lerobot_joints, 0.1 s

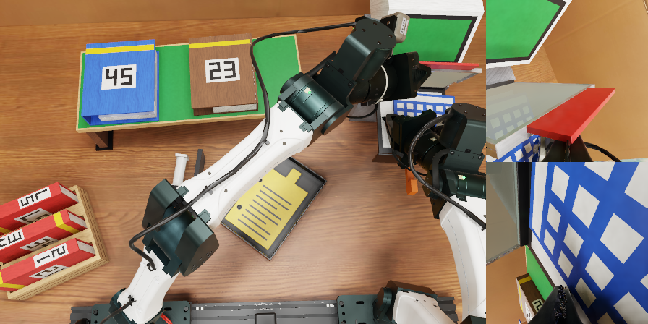R joints -12 69 43 -13 -24 72, 354 -261 196, 78 24 -58, -56 -17 -81, 0. L joints -49 126 125 -21 20 -52, 370 -270 336, 31 -89 -34, -38 -45 81, 0. Camera 16 22 931, 34 1 -94, -3 -100 -2
{"right_j1.pos": -12.2, "right_j2.pos": 69.1, "right_j3.pos": 42.6, "right_j4.pos": -13.2, "right_j5.pos": -23.7, "right_j6.pos": 71.7, "right_grip.pos": 0, "left_j1.pos": -49.4, "left_j2.pos": 125.8, "left_j3.pos": 124.8, "left_j4.pos": -20.8, "left_j5.pos": 20.3, "left_j6.pos": -51.9, "left_grip.pos": 0}

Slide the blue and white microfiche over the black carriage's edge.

{"right_j1.pos": -15.4, "right_j2.pos": 68.7, "right_j3.pos": 44.3, "right_j4.pos": -13.5, "right_j5.pos": -24.6, "right_j6.pos": 71.4, "right_grip.pos": 0, "left_j1.pos": -49.4, "left_j2.pos": 125.8, "left_j3.pos": 124.8, "left_j4.pos": -20.8, "left_j5.pos": 20.3, "left_j6.pos": -51.9, "left_grip.pos": 0}
